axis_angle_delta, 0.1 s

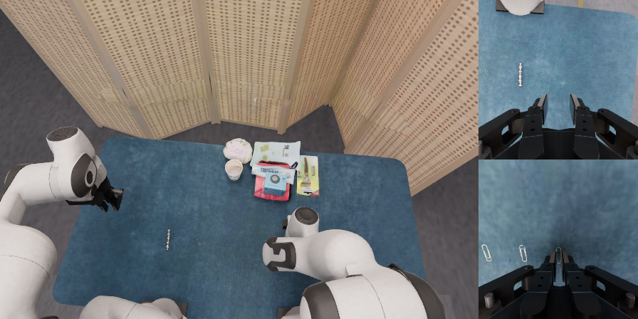R 235 -214 28, -24 0 -97, 1 -100 0, 7. L 329 413 273, -26 -3 -96, -8 100 -1, 29. Camera 71 -30 1185, 44 3 -90, 6 -100 0

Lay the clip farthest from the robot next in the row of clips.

right position: 0.0 0.0 0.0; gripper: 0.0
left position: 0.0 0.0 0.0
